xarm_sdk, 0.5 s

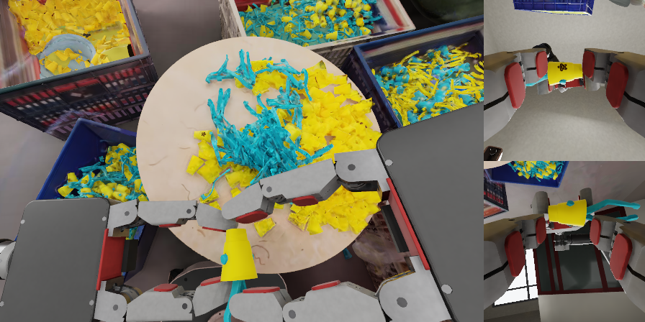R 367 -11 412, -14 85 -51, -98 -3 22, 68. L 363 -3 369, -4 -99 16, 100 -4 0, 51. Camera 393 9 668, 27 -10 -96, -7 -99 9
right.set_servo_cartesian([366.9, -10.6, 411.8, 157.0, 56.0, -107.9])
right.set_gripper_position(546)
left.set_servo_cartesian([362.8, -2.9, 368.6, -1.0, 81.0, -93.4])
left.set_gripper_position(412)

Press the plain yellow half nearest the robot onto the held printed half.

right.set_servo_cartesian([374.5, -65.9, 445.0, 157.1, 56.2, -107.9])
right.set_gripper_position(542)
left.set_servo_cartesian([362.1, 3.5, 364.8, 10.7, 82.4, -81.3])
left.set_gripper_position(407)
